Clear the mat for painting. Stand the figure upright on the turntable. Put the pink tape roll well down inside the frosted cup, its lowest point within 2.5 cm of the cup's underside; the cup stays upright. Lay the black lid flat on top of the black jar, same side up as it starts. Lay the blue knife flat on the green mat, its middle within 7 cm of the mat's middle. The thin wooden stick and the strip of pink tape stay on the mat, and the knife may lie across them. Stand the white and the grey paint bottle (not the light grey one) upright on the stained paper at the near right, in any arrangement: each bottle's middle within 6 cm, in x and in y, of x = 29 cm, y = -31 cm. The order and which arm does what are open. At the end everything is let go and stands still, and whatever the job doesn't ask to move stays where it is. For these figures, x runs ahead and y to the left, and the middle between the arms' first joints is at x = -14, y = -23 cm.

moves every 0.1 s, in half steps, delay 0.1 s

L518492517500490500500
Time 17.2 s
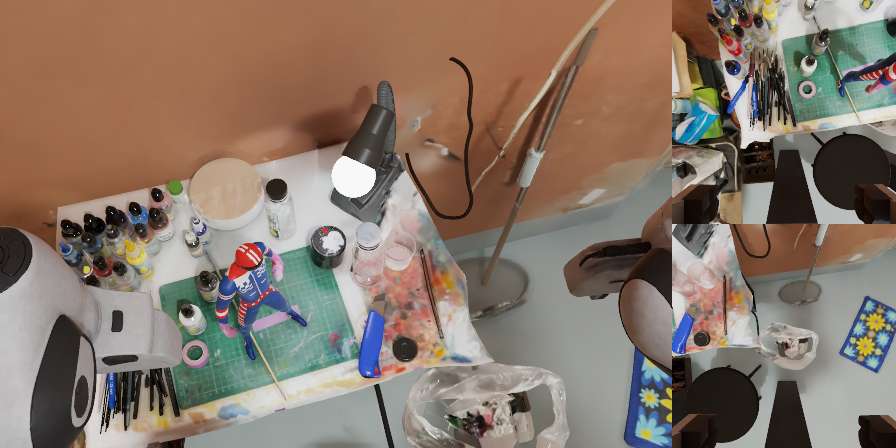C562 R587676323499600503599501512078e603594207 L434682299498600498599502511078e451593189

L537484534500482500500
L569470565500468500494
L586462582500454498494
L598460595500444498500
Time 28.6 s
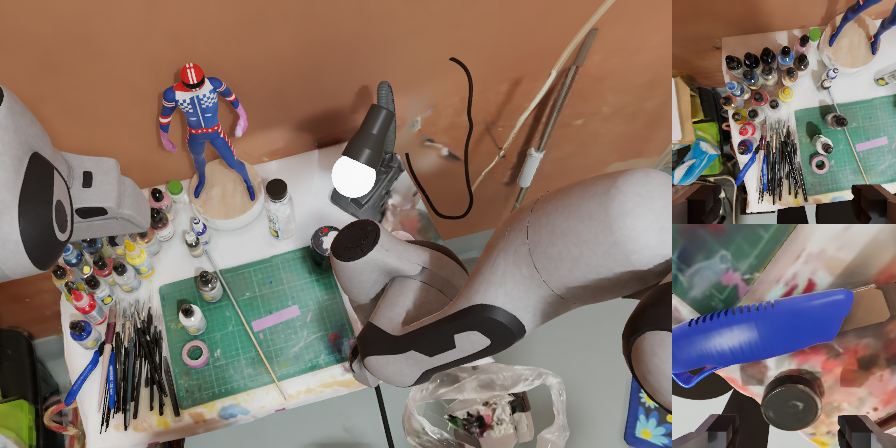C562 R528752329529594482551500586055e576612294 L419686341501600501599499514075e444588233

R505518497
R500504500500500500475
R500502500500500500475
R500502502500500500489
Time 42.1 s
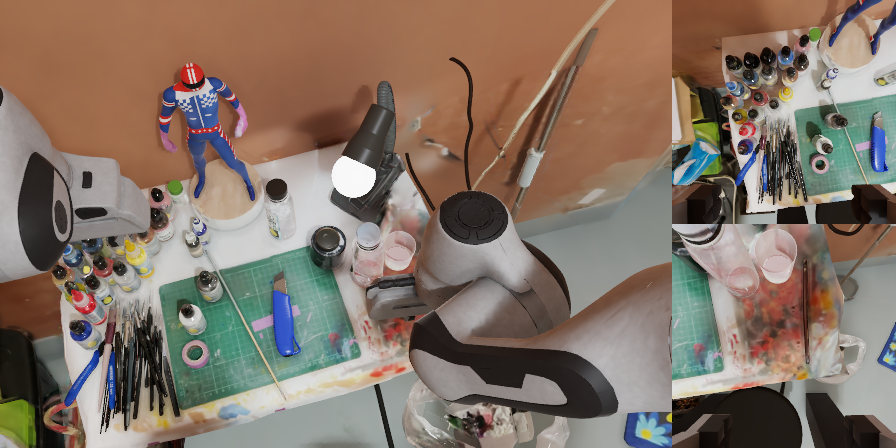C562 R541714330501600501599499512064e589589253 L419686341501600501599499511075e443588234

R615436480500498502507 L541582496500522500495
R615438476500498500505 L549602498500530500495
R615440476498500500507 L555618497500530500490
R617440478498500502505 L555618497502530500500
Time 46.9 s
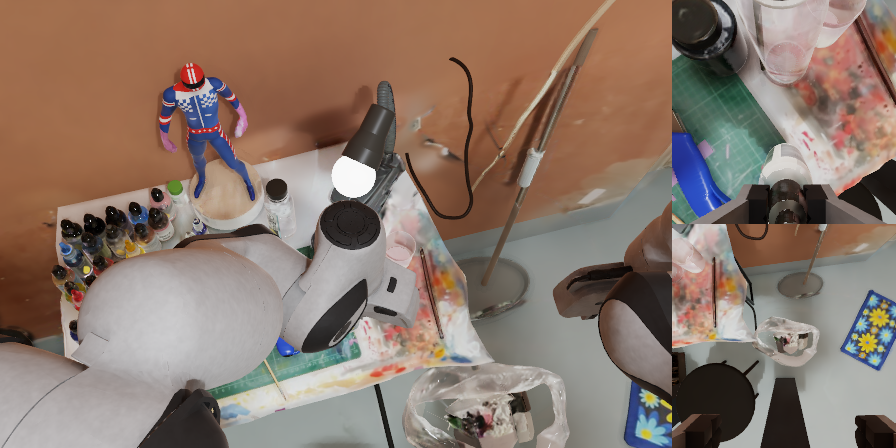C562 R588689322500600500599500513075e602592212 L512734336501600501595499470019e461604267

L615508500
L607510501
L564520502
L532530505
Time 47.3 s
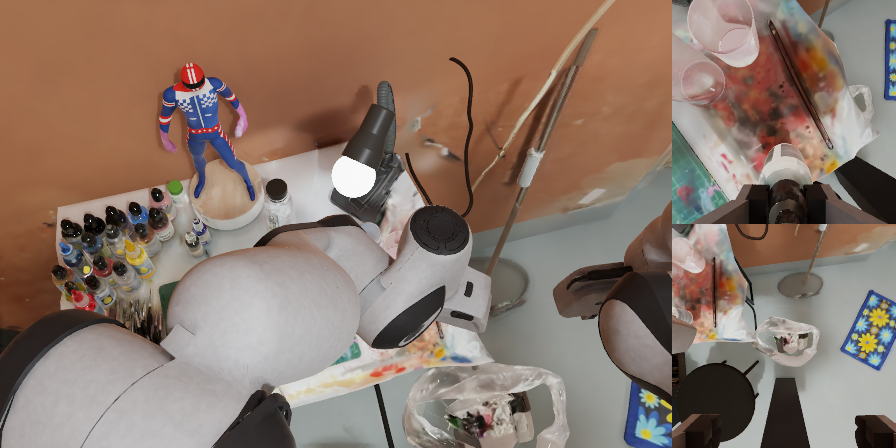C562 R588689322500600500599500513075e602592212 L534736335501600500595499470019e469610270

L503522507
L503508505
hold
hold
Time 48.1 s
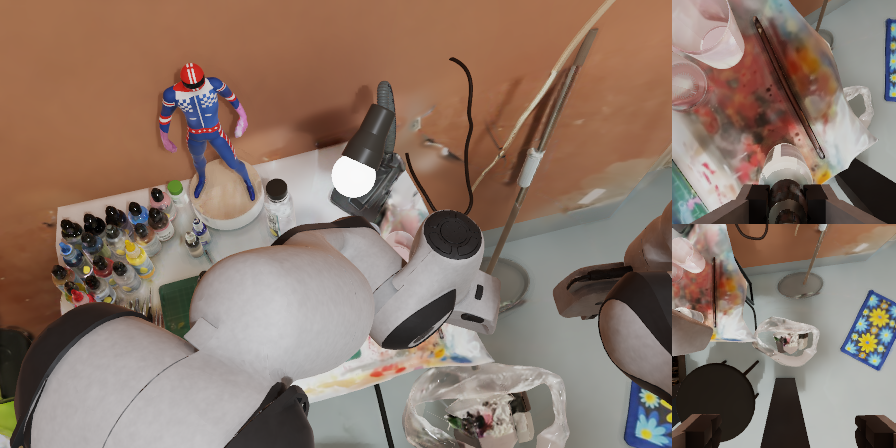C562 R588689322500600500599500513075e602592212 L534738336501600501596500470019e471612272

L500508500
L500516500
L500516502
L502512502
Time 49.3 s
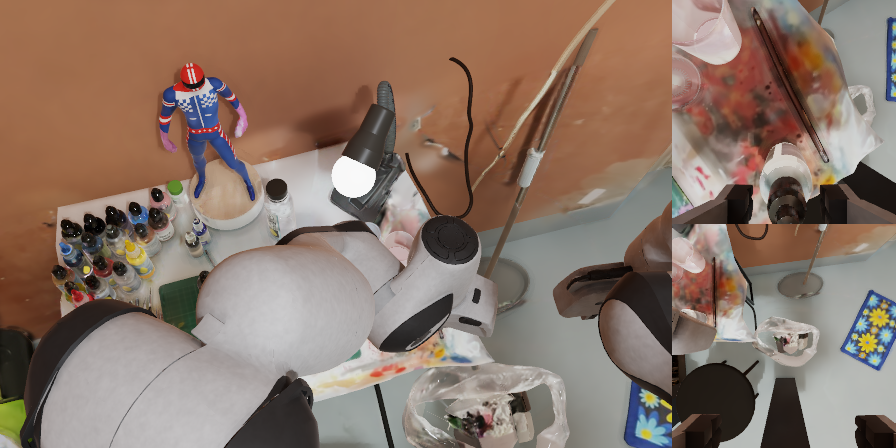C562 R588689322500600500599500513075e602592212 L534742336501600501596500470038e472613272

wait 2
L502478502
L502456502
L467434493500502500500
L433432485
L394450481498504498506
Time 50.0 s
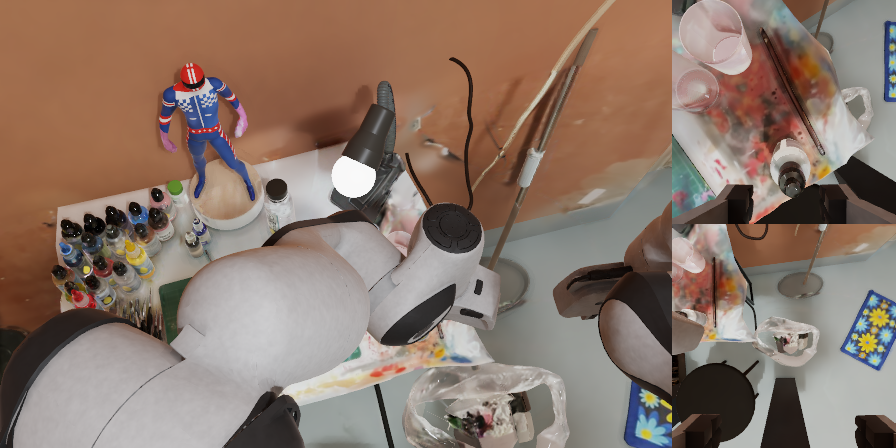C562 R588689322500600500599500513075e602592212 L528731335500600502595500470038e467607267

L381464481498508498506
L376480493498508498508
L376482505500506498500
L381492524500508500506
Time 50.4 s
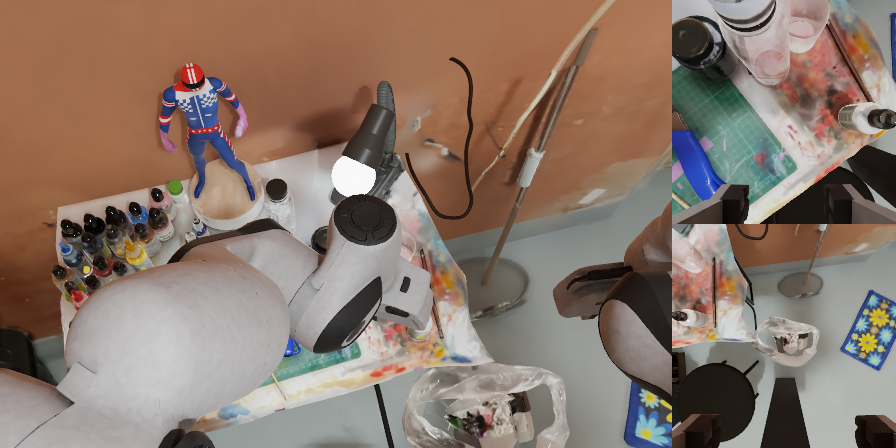C562 R588689322500600500599500513075e602592212 L502725335501600501594499465045e457599260

L384502532500508500505
L386510541498508500506
L386512543498508498505
L386514543500506498506
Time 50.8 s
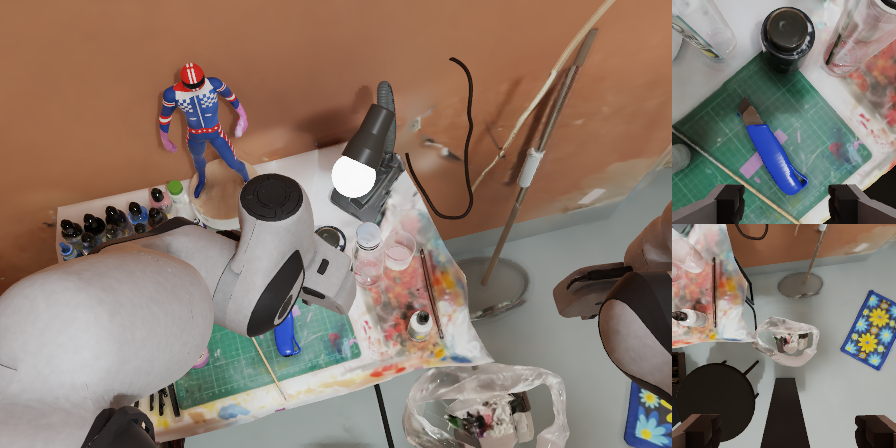C562 R588689322500600500599500513075e602592212 L477726343501600501591500459050e449598260

L384514540500506498505
L394516532500508500506
L405514527500506500505
L436510518500504500500
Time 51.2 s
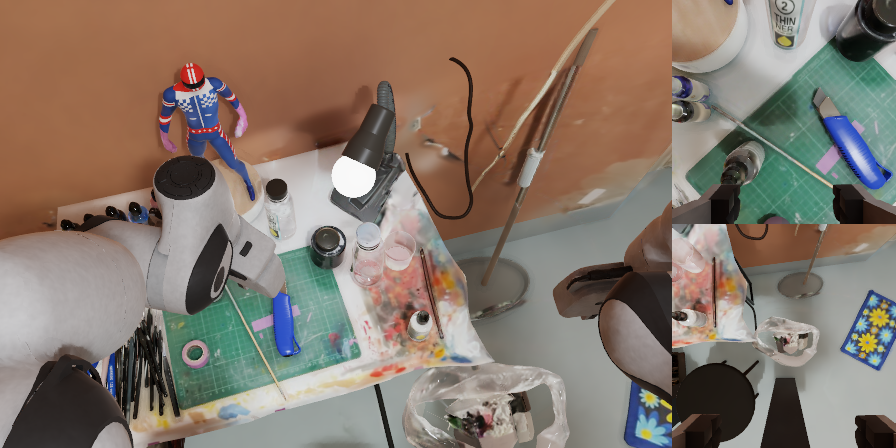C562 R588689322500600500599500513075e602592212 L453729351501600501590500456055e442600264

L455506513
L485502506
hold
hold
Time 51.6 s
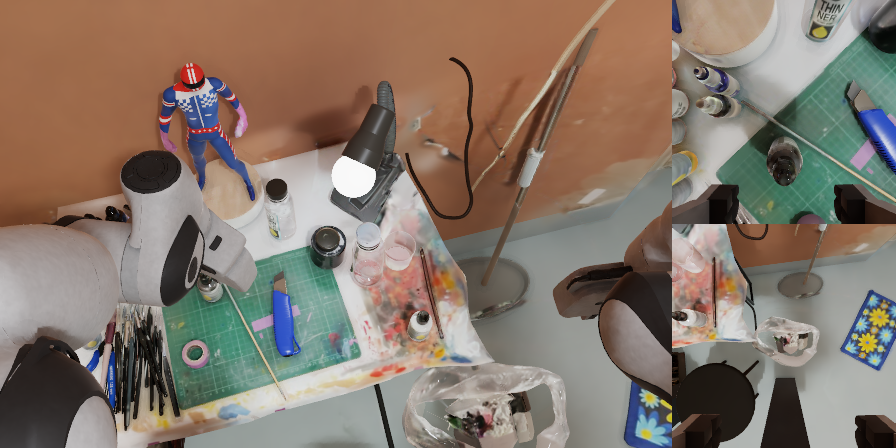C562 R588689322500600500599500513075e602592212 L448730352501600501589500455055e440602265

hold
hold
hold
L498522500500502500487
L498542502500502500487
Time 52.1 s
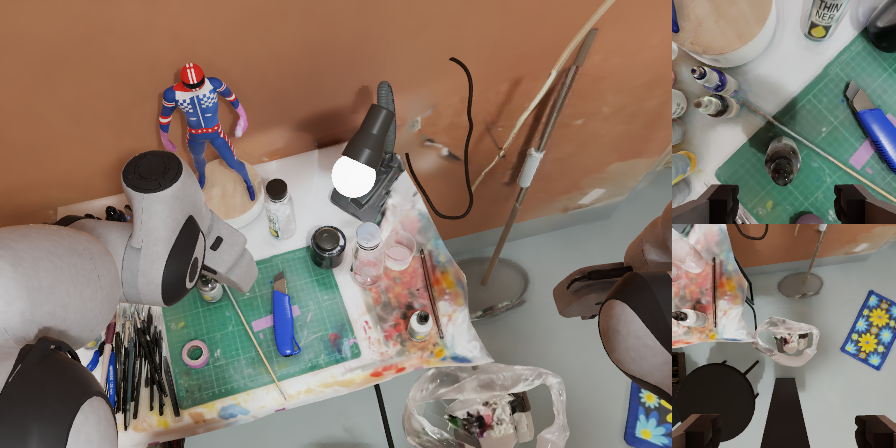C562 R588689322500600500599500513075e602592212 L448731352501600501589500454048e439603267

L497556504500500500490
L497550506
L499528504
L499516504
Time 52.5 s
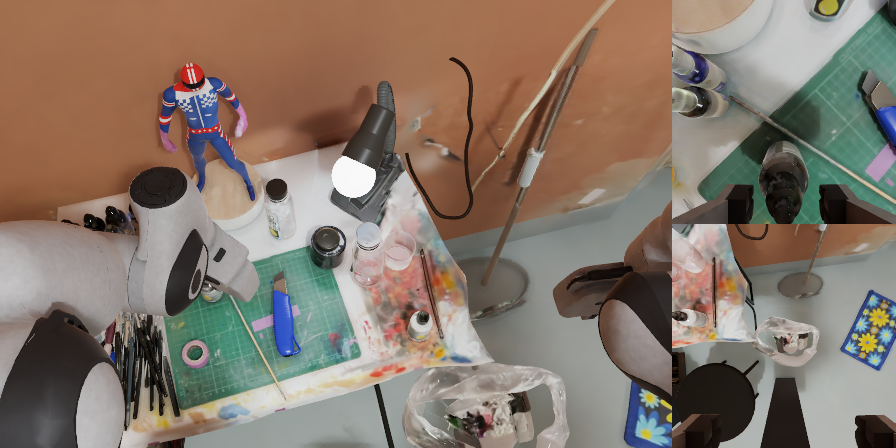C562 R588689322500600500599500513075e602592212 L448741352501600500589499454037e438607272

L498506502500500500472
L500502502500500500472
L500500502500500500487
L500500502500500500490
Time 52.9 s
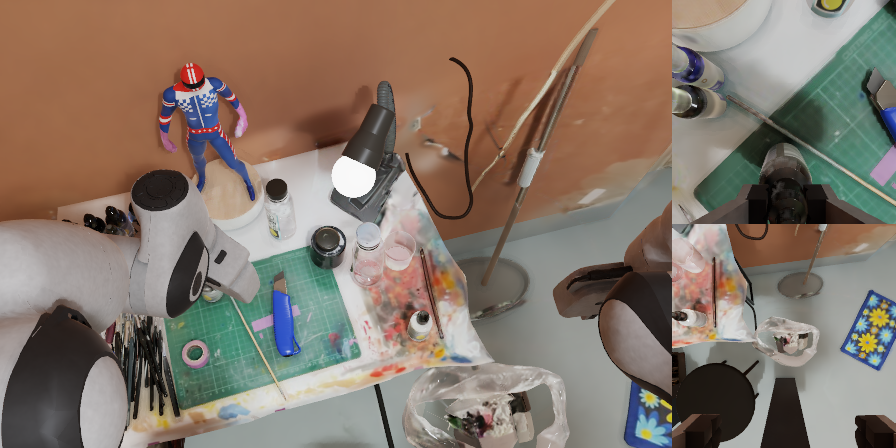C562 R588689322500600500599500513075e602592212 L447741352501600500589499454019e439607272

L500500502500500500490
L500502502500500500490
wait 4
L504478499
L507458497
L555452482500504500490
L600466467500508500490
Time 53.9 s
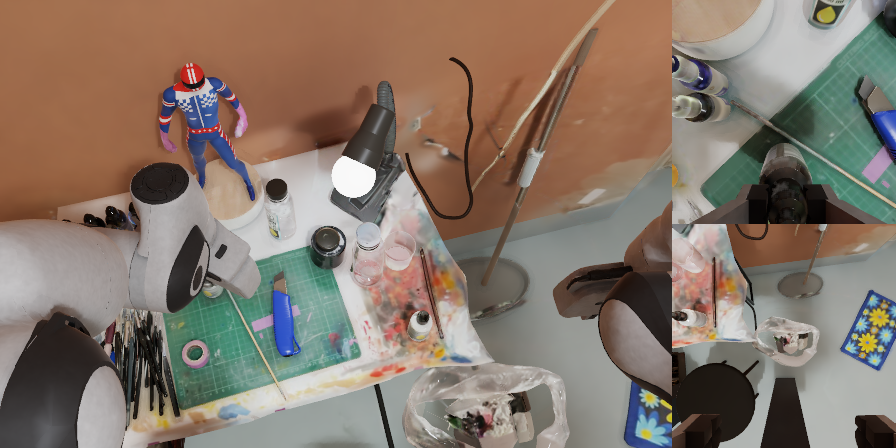C562 R588689322500600500599500513075e602592212 L450735352501600500588499453019e441605270

L636486459500510500490
L633488462502510500490
L627492465502512500490
L631500466500512500490
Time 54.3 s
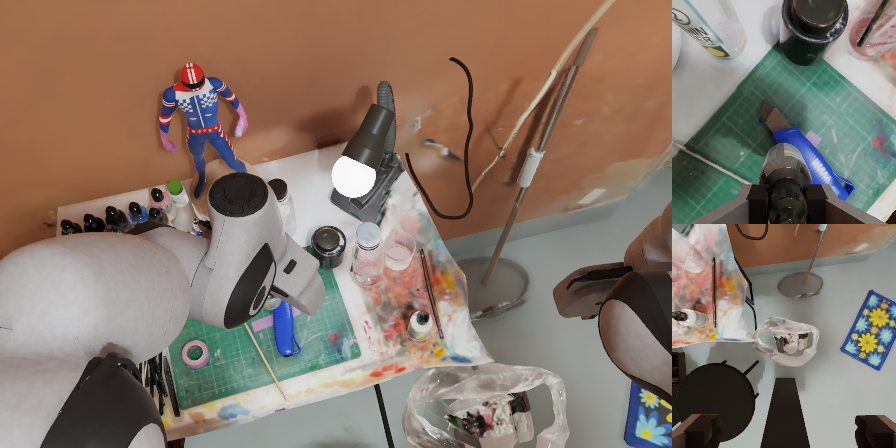C562 R588689322500600500599500513075e602592212 L480733344502600500584499445019e450602266

L633506466500510500490
L631508468500506502490
L622508469500504502490
L616506472500504502490
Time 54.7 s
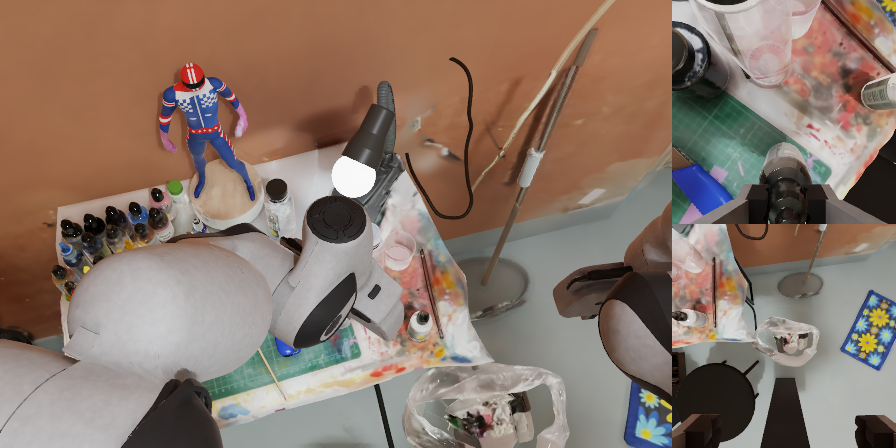C562 R588689322500600500599500513075e602592212 L509735336502600500580499440019e459604267

L573516485
L537526494
L506520501
L502504502
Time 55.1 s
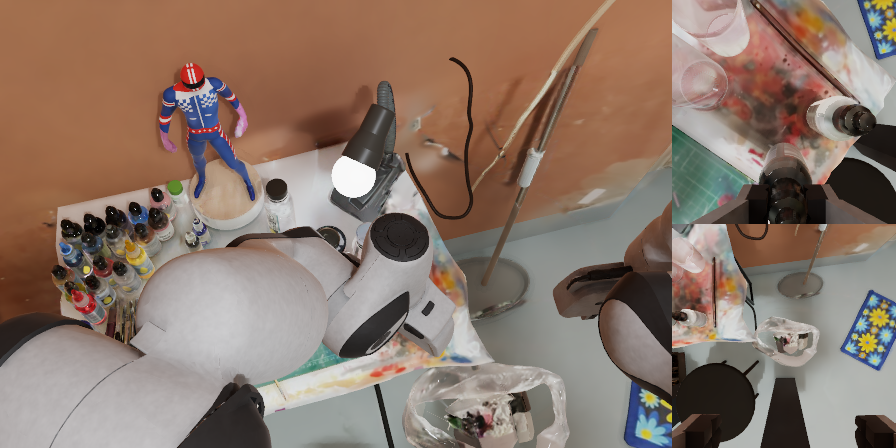C562 R588689322500600500599500513075e602592212 L519739334501600499580499440019e465607269

L500494500
L498494500
hold
hold
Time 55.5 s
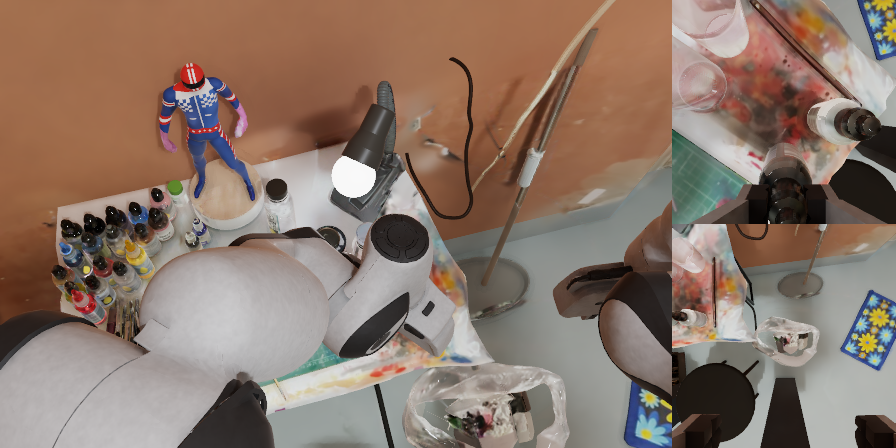C562 R588689322500600500599500513075e602592212 L520738334501600500580499440019e465608270

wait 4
L500508500
L500516500
L500518500
L502514502
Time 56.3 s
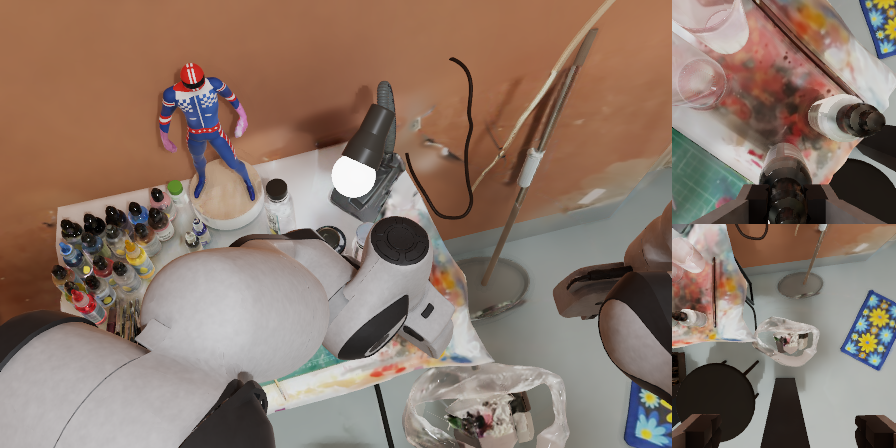C562 R588689322500600500599500513075e602592212 L519740333501600500580499440019e465608270

L502506502
L504506503
L502506502502502498519
L501504504502502498519
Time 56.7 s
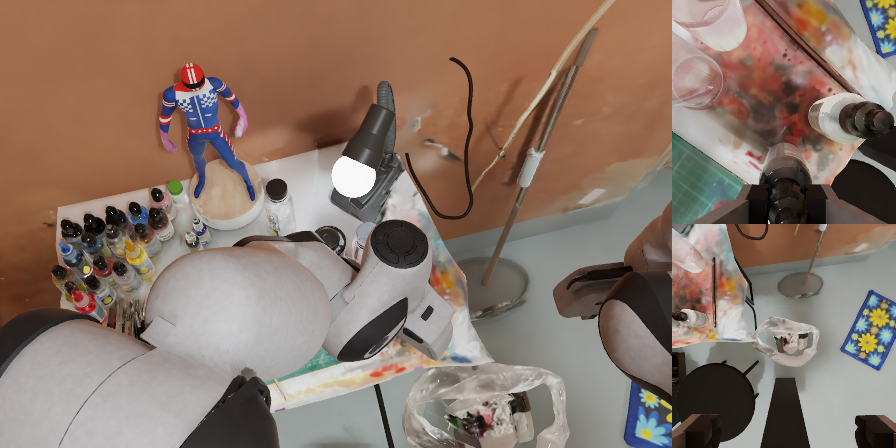C562 R588689322500600500599500513075e602592212 L520741334501600500580499439021e465609271

L500502502500500500516
hold
hold
hold
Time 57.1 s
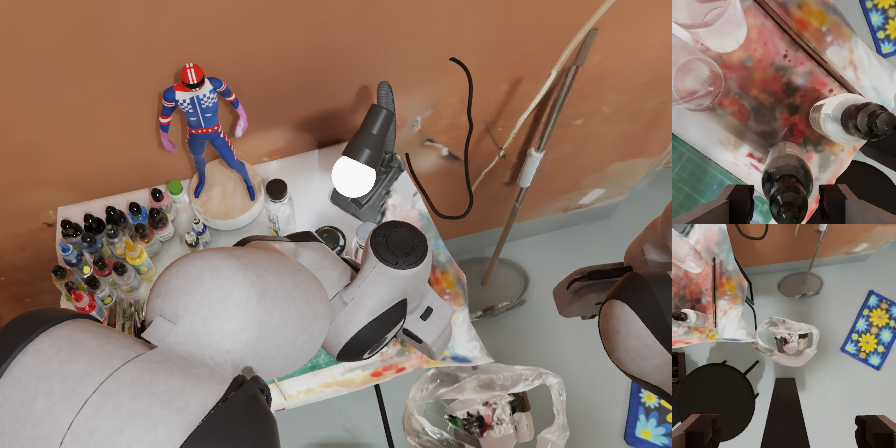C562 R588689322500600500599500513075e602592212 L519741334501600501580500439037e465608271

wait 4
L500478500
L500454500
L459456491507510493506
L418480481516520486506
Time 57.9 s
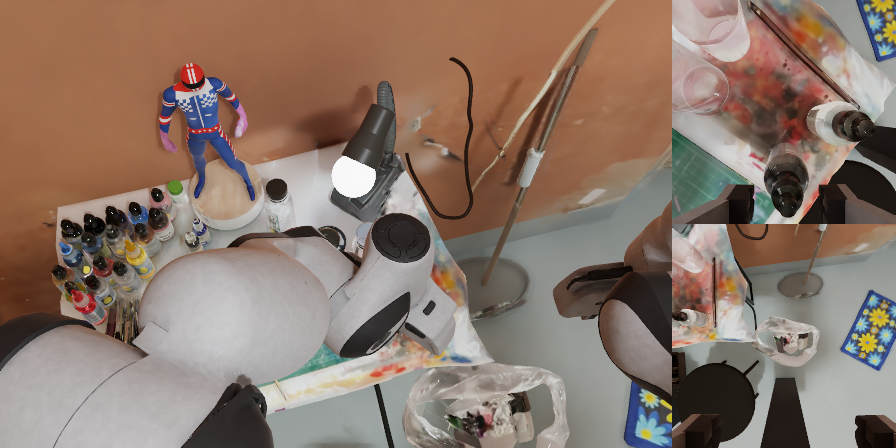C562 R588689322500600500599500513075e602592212 L519734334502600502577500437038e462606268

L374514474519520481509
L369522473519520481506
L374514480515518484508
L372510480513516484506
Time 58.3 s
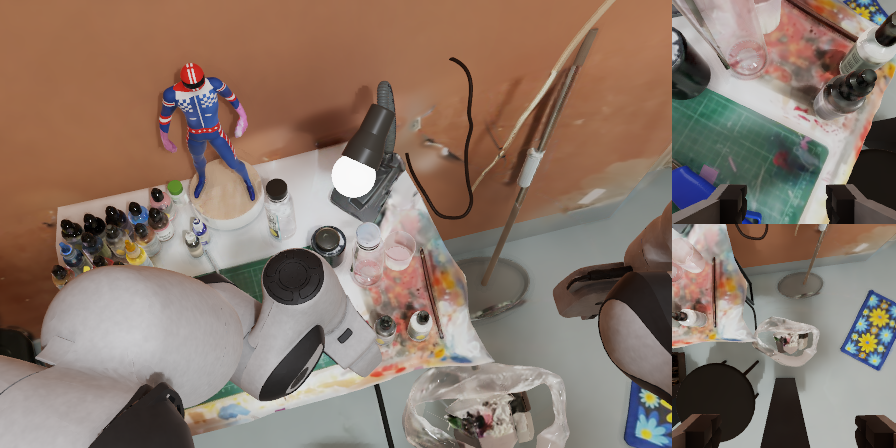C562 R588689322500600500599500513075e602592212 L491738330516598514567500426047e447602265

L371506482512516486508
L371508482513516484506
L372512480511518481508
L373510482511520481506
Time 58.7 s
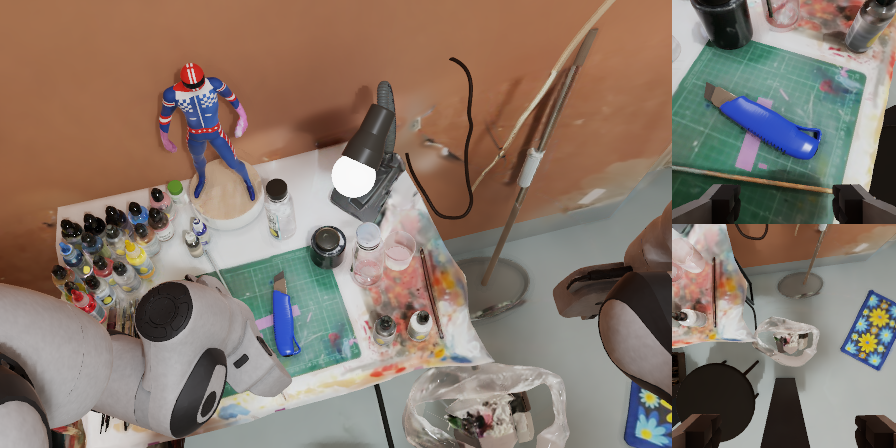C562 R588689322500600500599500513075e602592212 L464740326528594520559499419055e422605261

L371510482513520480508e314556424
L374510480513520480505e316570394
L409506486511516483505e361564403
L438502492506512489500e413548423
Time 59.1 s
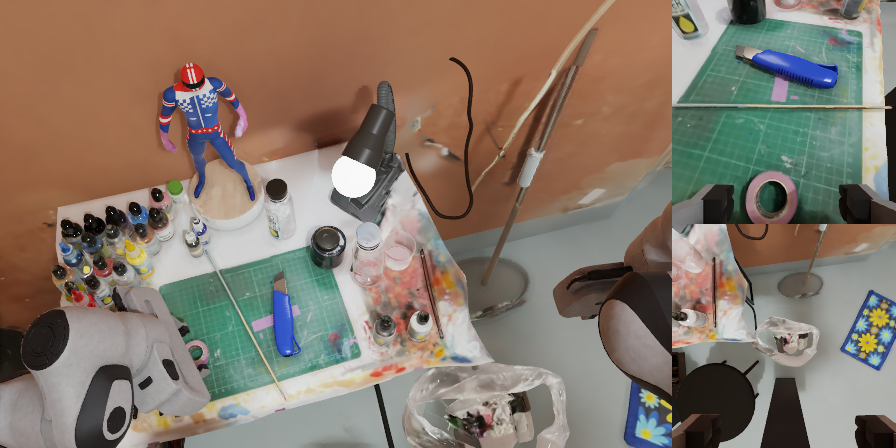C562 R588689322500600500599500513075e602592212 L440743323542588523549500413061e394614250

L486496500501506496500
L508494503
L508496501
hold
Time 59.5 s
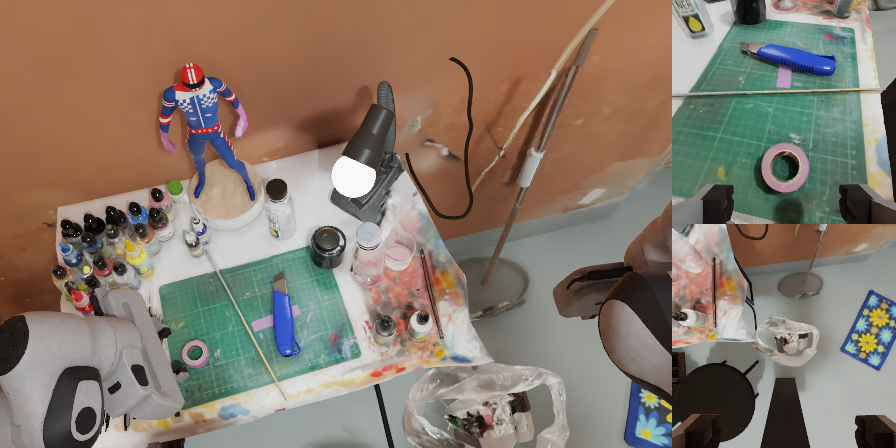C562 R588689322500600500599500513075e602592212 L439743323544587522546499411061e386618243

L496500497
hold
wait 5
L511520506500500500496
L520540511
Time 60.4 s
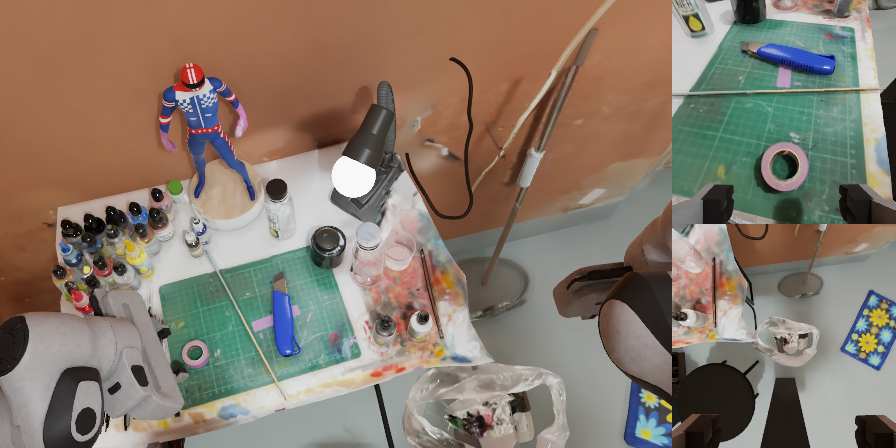C562 R588689322500600500599500513075e602592212 L438743322544587522547499411061e386619246

L530554517500500498495
L527554519
L510536512
L505520507
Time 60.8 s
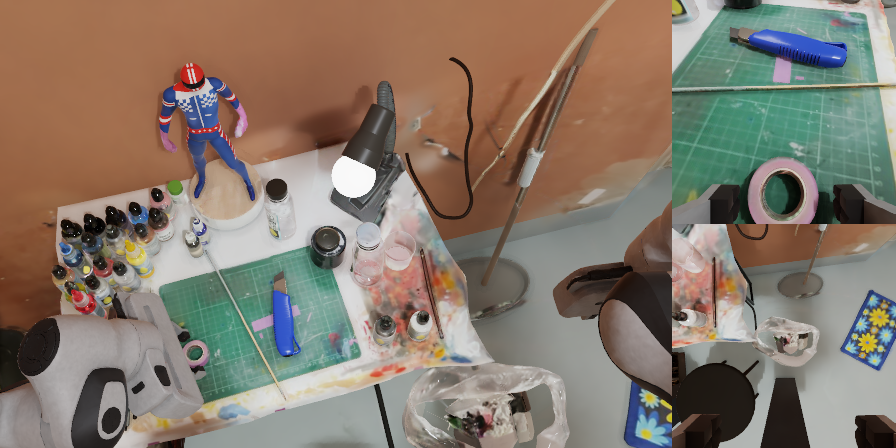C562 R588689322500600500599500513075e602592212 L444753325544587522546499411054e388624256

L500506502500500500477
L500504500500500500477
L502502500500500500489
L502502500500500500490
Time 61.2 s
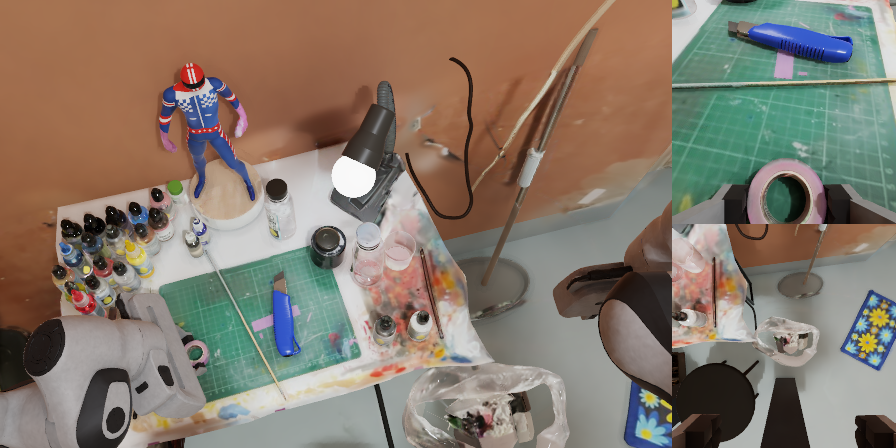C562 R588689322500600500599500513075e602592212 L444754326544587522546499411042e388625258

L500502500500500500490
L500500500500500500490
L504478501
L508456501
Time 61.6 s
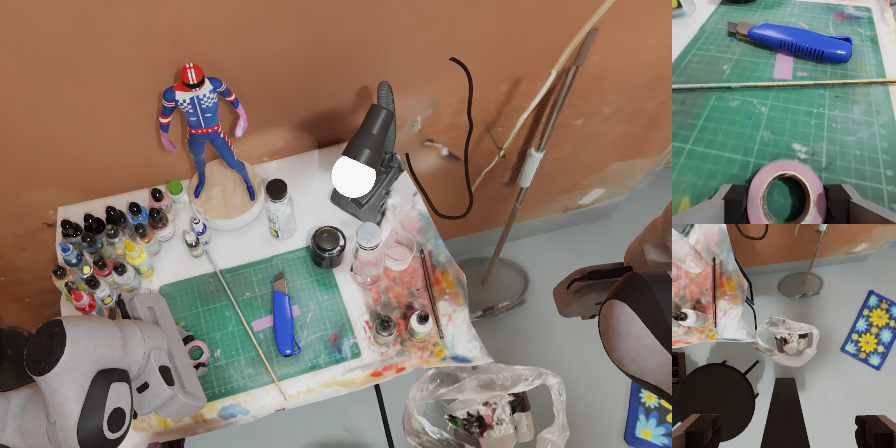C562 R588689322500600500599500513075e602592212 L444753326544587523546500411042e391622258

L548434506492502511490
L584430509486506522490
L624426522485508528490
L627428526487506528490
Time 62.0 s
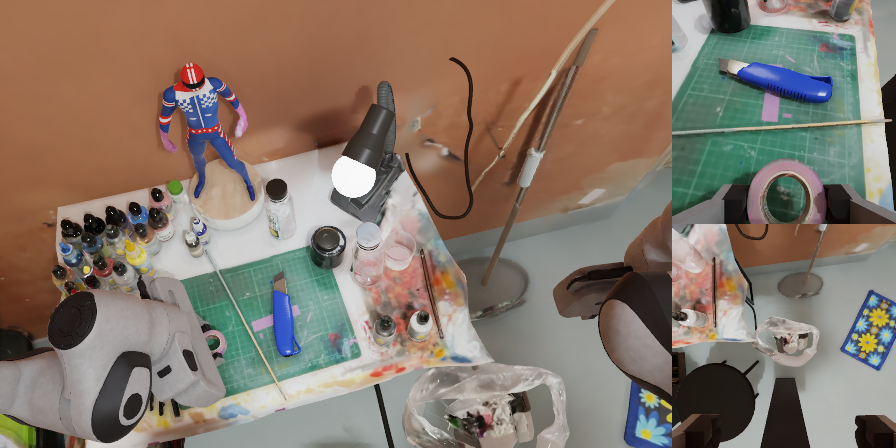C562 R588689322500600500599500513075e602592212 L461739328534593515543500410042e406610258

L616448524488504526490
L617458527486504526490
L632472535485506528490
L631482541487506528490
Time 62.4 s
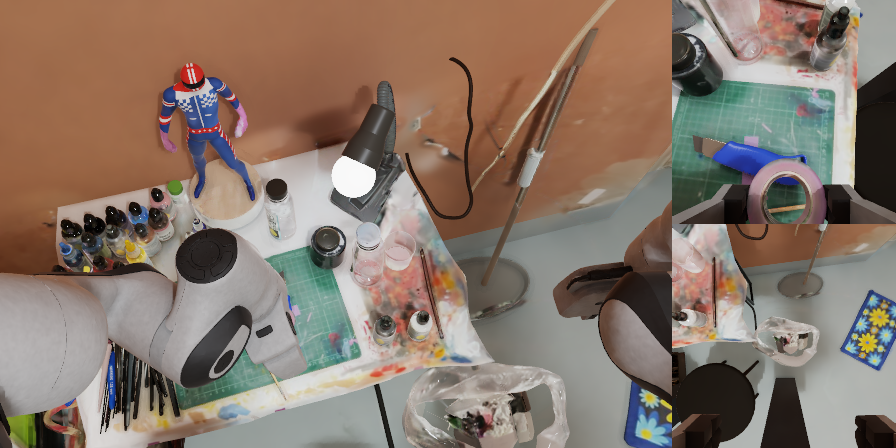C562 R588689322500600500599500513075e602592212 L487729333515599505539499408042e431602263

L629492543490506527490
L627496542488504526490
L627494544487504528490
L633492545489506529490e594564561
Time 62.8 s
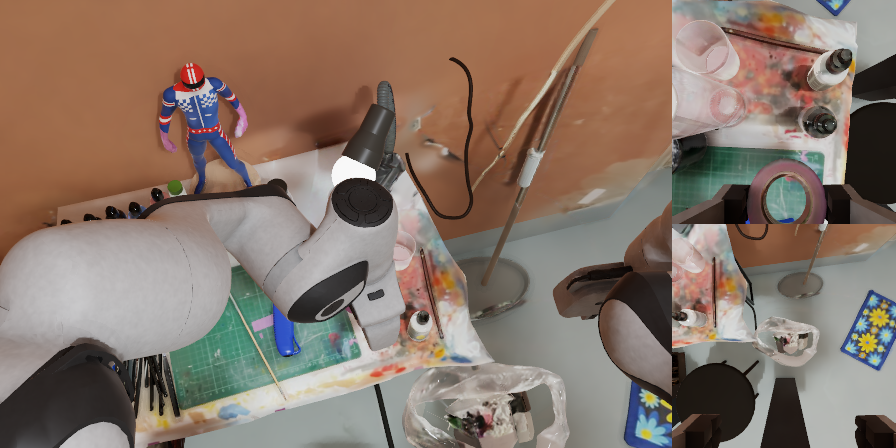C562 R588689322500600500599500513075e602592212 L515726341495600497535499406042e448610274

L619504565489506529490e603586565
L597514580489506529490
L551514563491504519490
L499526569495502507490
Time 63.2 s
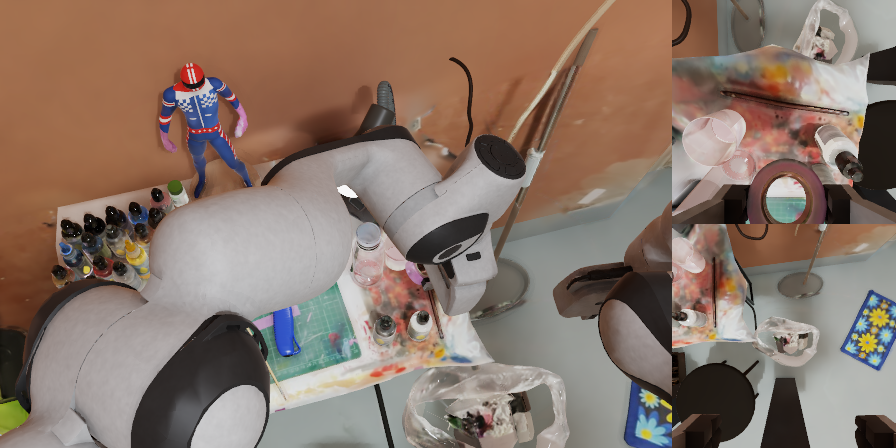C562 R588689322500600500599500513075e602592212 L535729354476597492531500405042e464626285

L464534585
L461540583
L480534549
L500506512
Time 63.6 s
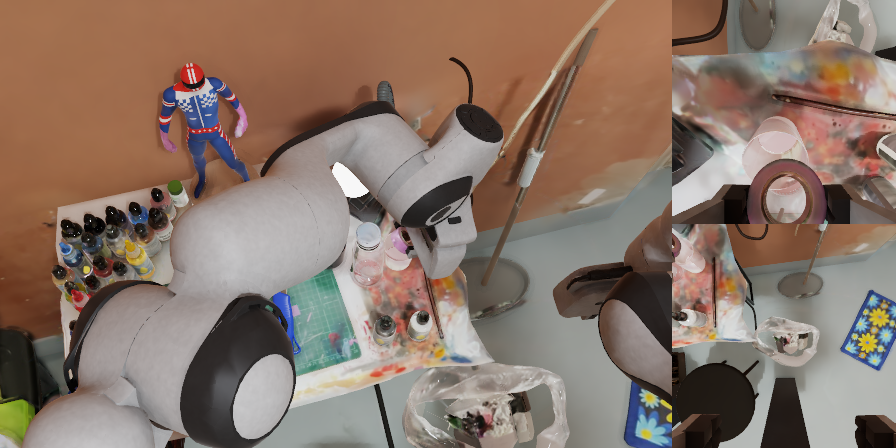C562 R588689322500600500599500513075e602592212 L528736369476597491531499405042e467636291

L502492502
hold
L501502496
hold
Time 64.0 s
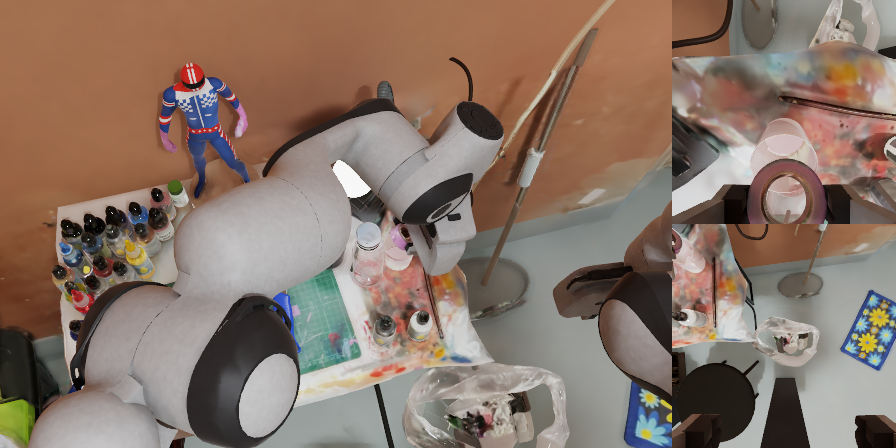C562 R588689322500600500599500513075e602592212 L528735369475596492531500405042e467638291

hold
L498512498
L494526501
L496534501
L498534502
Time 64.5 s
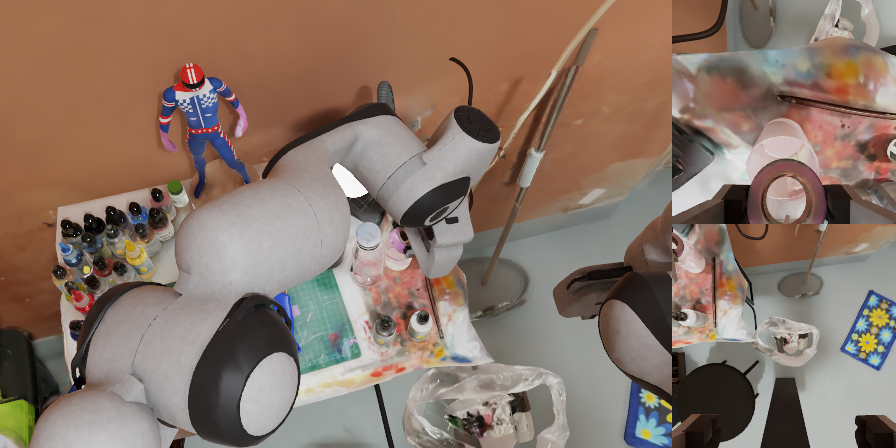C562 R588689322500600500599500513075e602592212 L527739369476597491531499405042e467639292

L502520502
L502514502
L502506502500500502514
L502504502500500502511
